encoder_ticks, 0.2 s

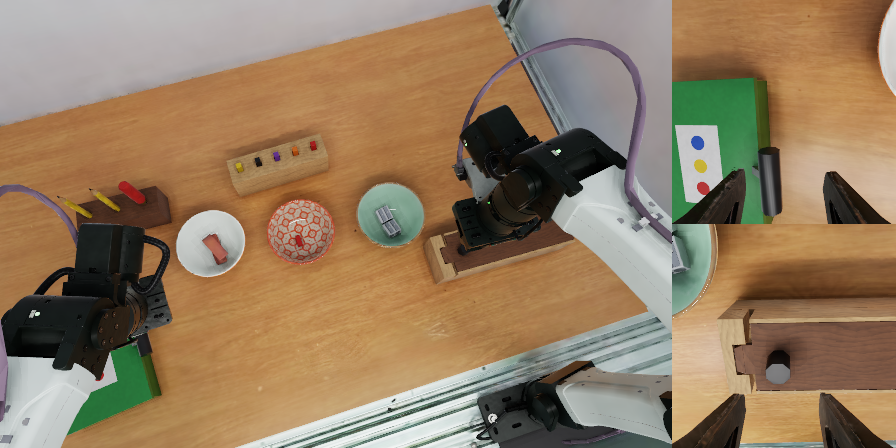R joints 9 89 73 -72 1 12, 271 -263 131, 3 0 -100, -5 -100 0, 41. L joints -19 89 71 -60 -17 -19, 313 249 136, 28 21 -94, 6 -98 -20, 43. Camera 153 -3 759, 29 -9 -95, -29 -96 0
2154,3056,2877,1225,2054,2181,41,1833,3055,2853,1361,1857,1830,43

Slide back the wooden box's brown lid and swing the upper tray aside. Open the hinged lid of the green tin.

2160,3063,2873,1207,2051,2170,40,1799,3160,2909,1161,1832,1703,42
